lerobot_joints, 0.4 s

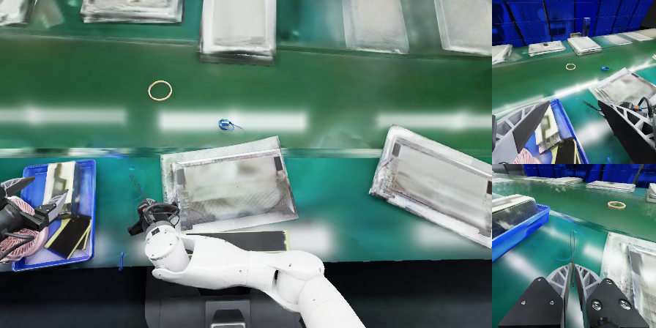R joints -57 -94 8 -79 58 21 -53, 381 248 30, 68 43 -59, 53 -85 -1, 4. L joints 130 -42 -152 -121 -38 53 -49, 352 404 281, 74 -30 -60, -38 -93 0, 80. Camera 150 3 933, 37 -6 -93, -2 -100 6
{"right_j1.pos": -57.4, "right_j2.pos": -93.6, "right_j3.pos": 7.6, "right_j4.pos": -79.0, "right_j5.pos": 58.2, "right_j6.pos": 21.3, "right_j7.pos": -53.3, "right_grip.pos": 5, "left_j1.pos": 130.1, "left_j2.pos": -41.7, "left_j3.pos": -151.5, "left_j4.pos": -120.9, "left_j5.pos": -37.6, "left_j6.pos": 53.0, "left_j7.pos": -49.3, "left_grip.pos": 100}

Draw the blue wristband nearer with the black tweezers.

{"right_j1.pos": -57.4, "right_j2.pos": -93.8, "right_j3.pos": 7.2, "right_j4.pos": -78.1, "right_j5.pos": 58.1, "right_j6.pos": 20.9, "right_j7.pos": -52.9, "right_grip.pos": 0, "left_j1.pos": 130.1, "left_j2.pos": -41.7, "left_j3.pos": -151.5, "left_j4.pos": -120.9, "left_j5.pos": -37.6, "left_j6.pos": 53.0, "left_j7.pos": -49.3, "left_grip.pos": 100}
